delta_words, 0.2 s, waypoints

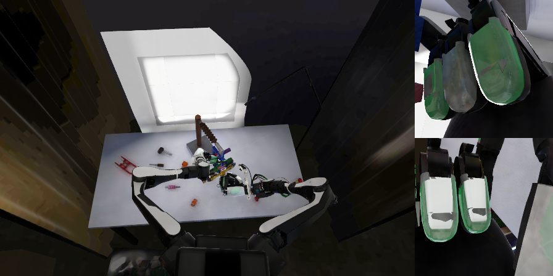R 94 1180 550, -32 77 55, 87 1 50, 27, tips 44 103 74, 49 50 78, 24 79 11, 36 79 -5, 51 78 -21. L 40 1165 656, 77 42 49, -64 45 62, 19, tips 23 -97 66, 22 -49 70, 16 -78 7, 32 -76 -5, 50 -74 -17. Camera 1306, 0 83 56, 100 0 0

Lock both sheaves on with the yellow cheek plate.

R right 14 down 1 near 15 tipnear 1 tipright 1 open 6t500500500i500500500 L right 0 tipaway 0 open 26t500498500i500501500
